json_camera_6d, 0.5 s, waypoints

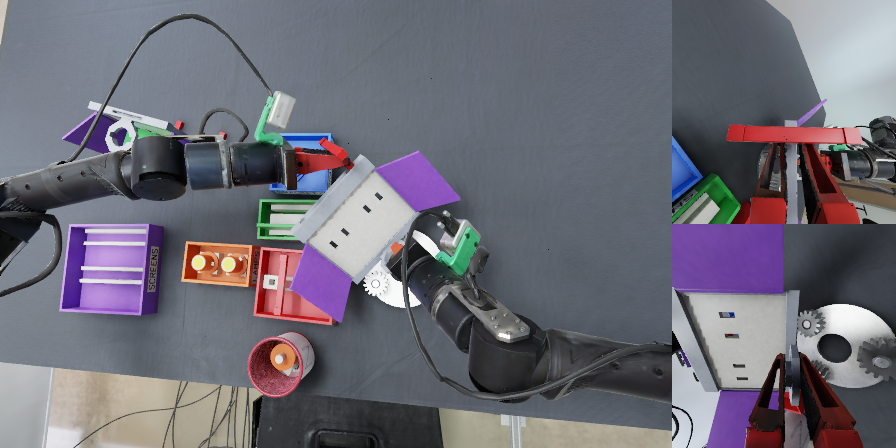R 97 45 563, -27 -37 89, 68 58 45, 11. L 2 -90 527, 96 -11 25, 27 35 -90, 13. Camera 676, -19 -13 -97
{"right": {"position": [0.097, 0.045, 0.563], "rotation": [0.684, -0.724, -0.095, 0.678, 0.581, 0.450], "gripper": 0.011}, "left": {"position": [0.002, -0.090, 0.527], "rotation": [-0.007, -0.931, -0.364, 0.274, 0.348, -0.896], "gripper": 0.013}}

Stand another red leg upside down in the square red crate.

{"right": {"position": [0.096, 0.045, 0.563], "rotation": [0.683, -0.724, -0.097, 0.679, 0.581, 0.449], "gripper": 0.000}, "left": {"position": [-0.013, -0.101, 0.520], "rotation": [-0.034, -0.912, -0.408, 0.312, 0.378, -0.872], "gripper": 0.000}}
